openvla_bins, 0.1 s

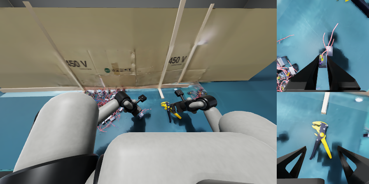R 280 113 613, -15 26 95, 96 -20 20, 90. L -7 144 608, 30 45 84, 65 55 -53, 21. Base. Camera 616, 0 -70 -71

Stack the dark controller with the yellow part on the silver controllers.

128 128 128 128 128 128 255 130 126 128 129 128 128 31 128 128 128
